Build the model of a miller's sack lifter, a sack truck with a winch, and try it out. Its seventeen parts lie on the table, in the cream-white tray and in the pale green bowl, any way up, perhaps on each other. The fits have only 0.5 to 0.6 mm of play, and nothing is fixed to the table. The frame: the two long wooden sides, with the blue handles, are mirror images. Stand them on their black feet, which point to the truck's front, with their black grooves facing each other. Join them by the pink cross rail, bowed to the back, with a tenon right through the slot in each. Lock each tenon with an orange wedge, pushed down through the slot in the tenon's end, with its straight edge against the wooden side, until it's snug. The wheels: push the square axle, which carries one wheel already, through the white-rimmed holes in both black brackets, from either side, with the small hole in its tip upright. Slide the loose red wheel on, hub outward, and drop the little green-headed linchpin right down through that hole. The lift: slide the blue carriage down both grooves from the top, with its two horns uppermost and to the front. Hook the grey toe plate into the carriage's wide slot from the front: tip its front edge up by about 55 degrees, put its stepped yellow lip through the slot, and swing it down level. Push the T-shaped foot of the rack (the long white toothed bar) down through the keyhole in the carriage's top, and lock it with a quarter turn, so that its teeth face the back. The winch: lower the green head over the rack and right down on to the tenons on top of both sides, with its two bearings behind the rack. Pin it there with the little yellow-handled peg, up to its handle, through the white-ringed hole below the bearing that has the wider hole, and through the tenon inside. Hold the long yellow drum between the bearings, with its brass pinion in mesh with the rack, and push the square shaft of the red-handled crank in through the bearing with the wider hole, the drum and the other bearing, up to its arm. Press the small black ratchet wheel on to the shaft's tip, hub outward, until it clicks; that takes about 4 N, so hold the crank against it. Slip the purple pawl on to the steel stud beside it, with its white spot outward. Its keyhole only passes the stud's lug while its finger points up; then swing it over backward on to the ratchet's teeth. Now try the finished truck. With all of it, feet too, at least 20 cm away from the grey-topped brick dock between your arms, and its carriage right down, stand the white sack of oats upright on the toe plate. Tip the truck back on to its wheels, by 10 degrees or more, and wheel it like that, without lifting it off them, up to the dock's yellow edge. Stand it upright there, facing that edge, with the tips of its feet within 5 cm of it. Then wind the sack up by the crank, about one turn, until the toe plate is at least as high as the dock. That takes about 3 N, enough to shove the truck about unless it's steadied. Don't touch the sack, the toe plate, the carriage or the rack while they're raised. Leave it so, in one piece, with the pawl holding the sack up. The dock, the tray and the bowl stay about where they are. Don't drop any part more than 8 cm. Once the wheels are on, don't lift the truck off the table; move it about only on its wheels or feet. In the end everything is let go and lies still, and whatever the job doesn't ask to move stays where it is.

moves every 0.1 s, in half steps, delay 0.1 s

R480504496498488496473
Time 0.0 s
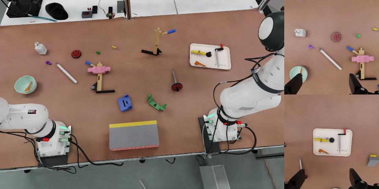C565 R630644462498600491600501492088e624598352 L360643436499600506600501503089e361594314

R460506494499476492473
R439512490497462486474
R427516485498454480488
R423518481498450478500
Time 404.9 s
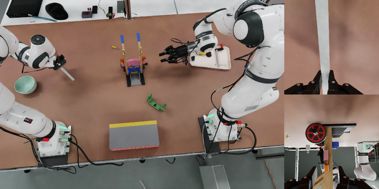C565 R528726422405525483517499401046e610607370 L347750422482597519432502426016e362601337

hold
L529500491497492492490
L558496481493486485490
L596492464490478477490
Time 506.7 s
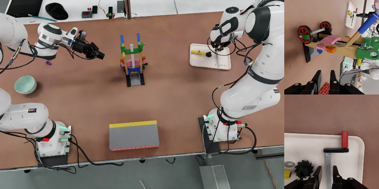C565 R643750458519598503598481493026e622606369 L438709412586548484550413507021e363599333

R511544515
R513544515500502498500
R513538515
R513538517
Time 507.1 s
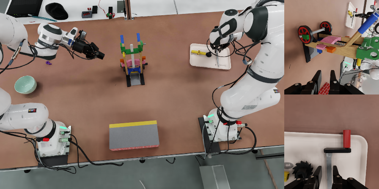C565 R643753457519598502598481493026e622607371 L438709412586548484550413507021e363599333

R512536519
R512538521
R514536521
R512532521
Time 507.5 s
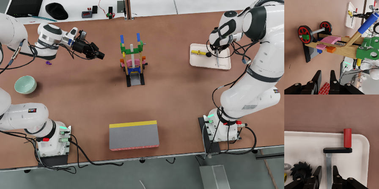C565 R643755457519598502598481492026e622608372 L438709412586548484550413507021e363599333

R512528521
R512524523
R512522523
R512522523
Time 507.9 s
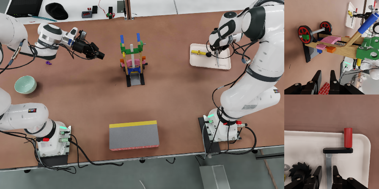C565 R643757457519598502598481492026e621609374 L438709412586548484550413507021e363599333

R510520519
R507518515
R503510508
R500502504
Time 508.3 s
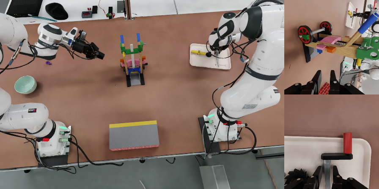C565 R645759459520598502598480492026e621611376 L438709412586548484550413507021e363599333

R498496500
R496492498
R496492496
R497494494
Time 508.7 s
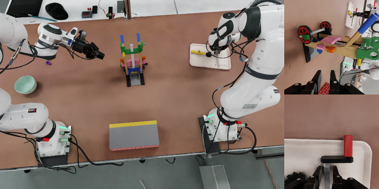C565 R645760460521598503598480492026e621612377 L438709412586548484550413507021e363599333

R497494494
R497494494
R497494494
R497494494
R497494494
R497494494
R497496494
R497496492
R497498494
R498500496
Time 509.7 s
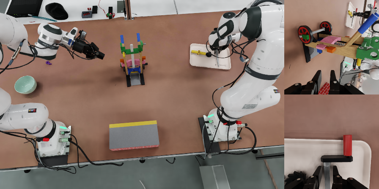C565 R645759460520598503598480492026e621611377 L438709412586548484550413507021e363599333

hold
hold
hold
R500500500500498500474
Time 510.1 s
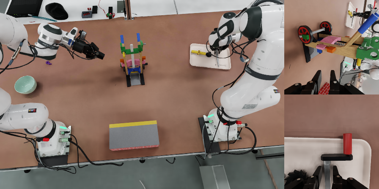C565 R645759460520598503598480492026e621611376 L438709412586548484550413507021e363599333

R500500500500498500474
R500500500500498500474
R500500500500498500488
R500500500500498500489
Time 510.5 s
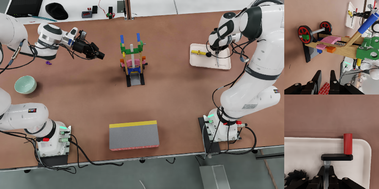C565 R645759460520598503598480492011e621611376 L438709412586548484550413507021e363599333

R500500500500498500489
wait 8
R500492500
R500482500
R500466500
R500450500
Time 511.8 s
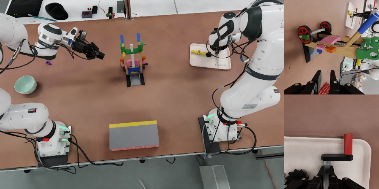C565 R645759460520598503598480493011e621610376 L438709412586548484550413507021e363599333

R500442498
R500440496
R501456494
R501474494
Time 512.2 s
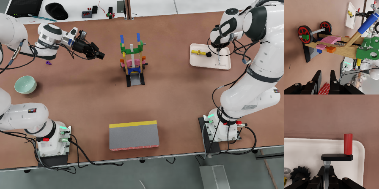C565 R644752460520598504598481493011e622608372 L438709412586548484550413507021e363599333

R501490494
R502498496
hold
hold
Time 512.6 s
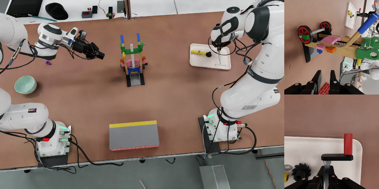C565 R644750459519598504598481493011e622606370 L438709412586548484550413507021e363599333

R502496502
R502496504
R503496506
R503496506
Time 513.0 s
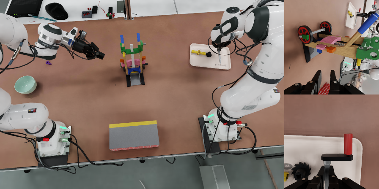C565 R644750459520598503598480493011e622606370 L438709412586548484550413507021e363599333

R501498506
hold
hold
hold
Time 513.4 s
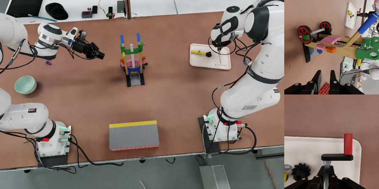C565 R644749460520598503598480493011e622606369 L438709412586548484550413507021e363599333

hold
R477486486502490504490
R452470472503480510490
R424452453507468517490
R401436437508458521490
R390428424512454523490
R389426420514452523490
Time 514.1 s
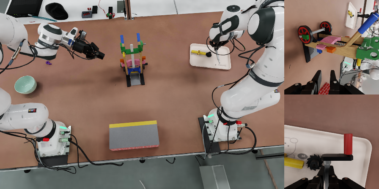C565 R634744456513599506599487508011e622602362 L438709412586548484550413507021e363599333

R393430418514452523490
R397434418514452521490
R397438422514452521490
R396442424516452522490
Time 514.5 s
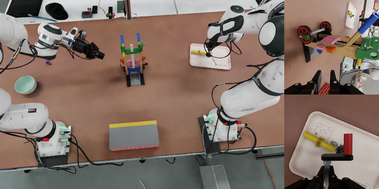C565 R617734446497599511595499531011e622596346 L438709412586548484550413507021e363599333

R394444424514452519490
R397444422514452519490
R395444420514452519490
R397444422514452521490
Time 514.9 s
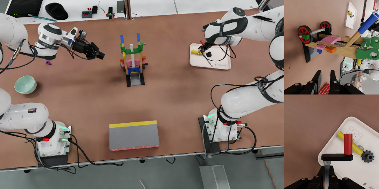C565 R600727436483598514584507553011e624594332 L438709412586548484550413507021e363599333

R399446423512454521490
R400448423512454521490
R402450425512454521490
R402452427514454521490
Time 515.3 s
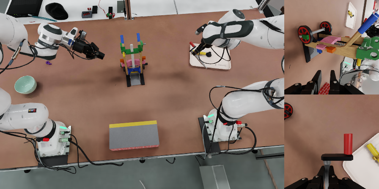C565 R583719425469594512567513573011e628594321 L438709412586548484550413507021e363599333

R402454427514454521490
R402454427514456521490
R402456429512456521490
R402458429512456521490
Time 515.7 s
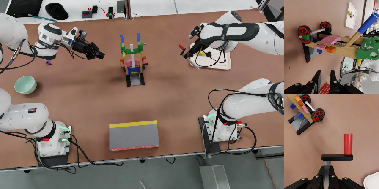C565 R565713414456590506546516587011e634595315 L438709412586548484550413507021e363599333

R402460431512456523490
R402462433514456523490
R401464435514456523490
R399464437512456521490
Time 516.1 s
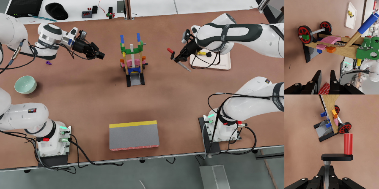C565 R548708402445584498522516596011e639596315 L438709412586548484550413507021e363599333

R397464441512456521490
R395464444512456521490
R394468448512456521490 L509488485493500507532
R392476452512456521490 L521478472489498513532
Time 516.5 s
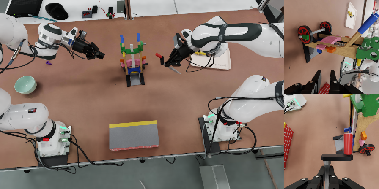C565 R532702390437577487496513599011e641596318 L439709412586548484550413507022e363599332

R389486456510458519490 L535454447480496522530
R387496460511458517490 L541434425475496532516
R383504461511458515490 L540414407473494536500
R381510463513456515490 L536408395475492538500
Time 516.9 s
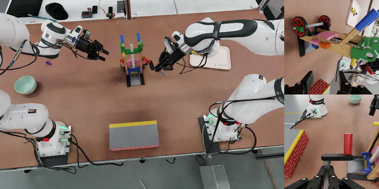C565 R516696377432569475471506595011e638595323 L447703407584551480554418518053e365597327

R381514465513458515490 L528410388473490536500
R381518465511460515490 L523416382471490532500
R394522472511464513490 L523426380471490528500
R405524479509470511490 L527432382472490524500
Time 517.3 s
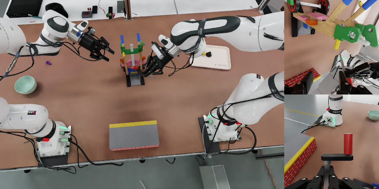C565 R500694367432563462449498586011e627594329 L457688394578557475562429533053e369594311

R434526496508482505490 L536448385482492518500
R459524508506492501490 L548458388491496513500
R478522516 L553486404495496508500
R488518517 L555510421499496506500
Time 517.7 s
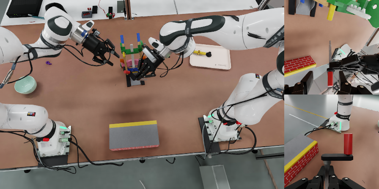C565 R491695364434561456440493580011e618594333 L467679379575560471566437541053e370594298

R490516517 L541532447500494504500
R492516517 L531540465500496504500
R493516515 L512530481
R493516515 L501518492
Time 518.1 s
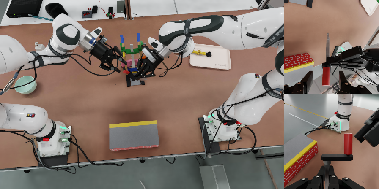C565 R491696364434561456440493580011e617594333 L476682371574561472567438541053e370595295

R495512514 L494510497
R497506510 L492506499
R499502506 L492504497
L494502497
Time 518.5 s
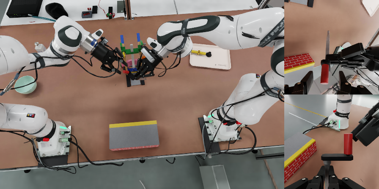C565 R490698366435562457440493580011e615595334 L476683371574561472567439542053e371595295

R502496498 L494500497
R502496498 L496498500
R502496498 L496496500
R502496498 L498496498
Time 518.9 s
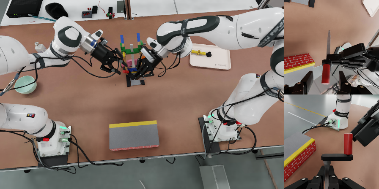C565 R490698366435562457441493580011e614595334 L476684371574561472567439543053e371594295

R502496498 L498496498
R502496498 L498498496
R502496498 L498498498
R502496498
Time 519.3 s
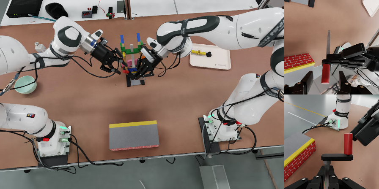C565 R490698366435562457441493580011e614595334 L476684371574561472567439543053e371594295

R502496498
R502496498
R504496498
R502496498
R504496498
R504496496
R504498496
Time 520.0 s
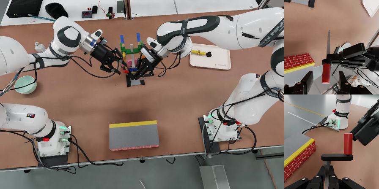C565 R490697366434562457441492580011e615595334 L475684370574562472567439542053e370595294

R504500496
R504502496
R504504496
R504504496
hold
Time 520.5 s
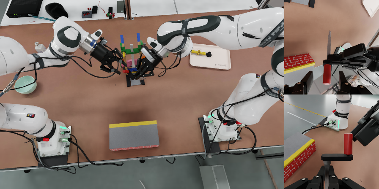C565 R490697366434562457441492580011e615595334 L475684370574562472567439542053e370595294

hold
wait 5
L510508495
L521516492
L531526489502502500500
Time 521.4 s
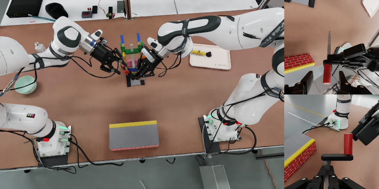C565 R490697366434562457441493580011e615595334 L475684370574562472567439542053e370595294

L539530487
L537528491
L535528495
L530526501
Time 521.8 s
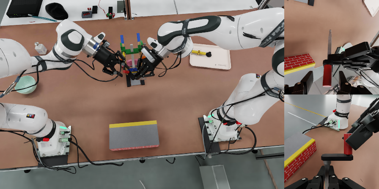C565 R490697366434562457441493580011e615595334 L479686368573563473568439541053e371595294

L530524501
L528520502
L530518503
L530518503
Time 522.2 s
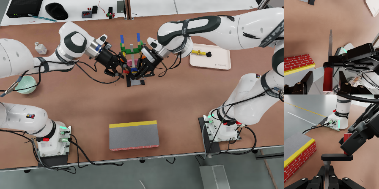C565 R490697366434562457441493580011e615595334 L480688367573563473568440542053e371594296

L532518501
L530516503
L528512504
L524508506
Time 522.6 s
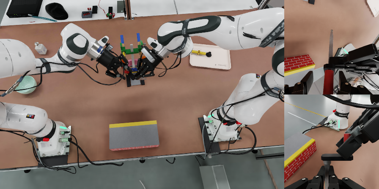C565 R490697366434562457441493580011e615595334 L482690366573563473568440543053e372594297

L521506508
L521504508
L521504508
L520504506
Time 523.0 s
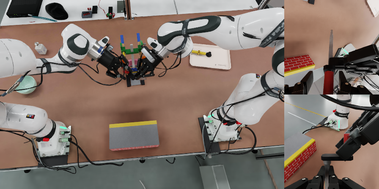C565 R490697366434562457441493580011e615595334 L482691366573563473568440542053e372594298

L516502505
L510500505
L504498502
hold
